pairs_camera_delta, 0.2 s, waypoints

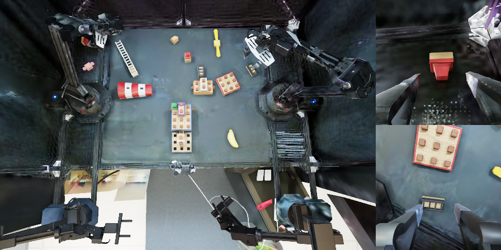R 287 -292 978, -5 17 98, -59 -80 10, 47. L -511 -446 1100, -87 6 49, 4 -98 18, 54. Camera 1035, 1 -19 -98

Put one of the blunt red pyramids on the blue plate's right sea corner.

R: position x=+3 y=+3 z=+11 rotation rx=-1.9 ry=+2.0 rz=-0.5 grip=+1 | L: position x=-13 y=+4 z=+4 rotation rx=-0.9 ry=-1.0 rz=-0.2
